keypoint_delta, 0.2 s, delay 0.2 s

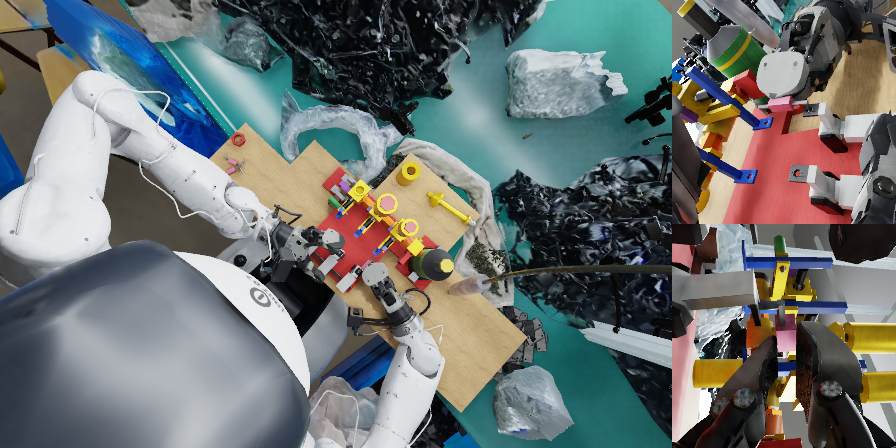R 83 847 -30, -53 -14 84, -7 -98 -21, 10. L -5 806 -21, 88 3 -47, -39 59 -70, 99. Camera 985, 0 100 8, 100 0 0

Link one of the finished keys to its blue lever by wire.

R501502501500492498501511502 L500500500498503496501498503
